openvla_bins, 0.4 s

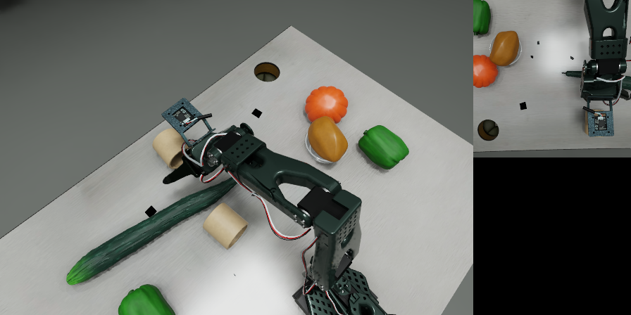R -71 1 534, -37 8 93, 74 -57 35, 77. Camera 553, 2 -45 -89

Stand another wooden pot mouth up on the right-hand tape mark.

121 112 130 153 109 144 171
